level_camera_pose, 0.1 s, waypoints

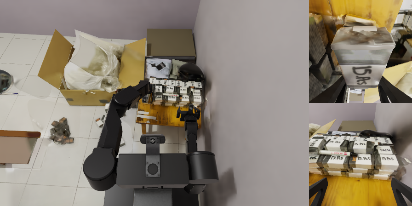R 234 1075 587, 0 34 94, 100 0 0, 99. L -49 1183 781, -1 96 29, -100 -1 0, 46. Camera 1247, 2 86 50, 100 -2 0
R558769397500534594600500500099 L488796445499596529400499500046

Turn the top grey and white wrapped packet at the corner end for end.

L488795446500596529400500500034
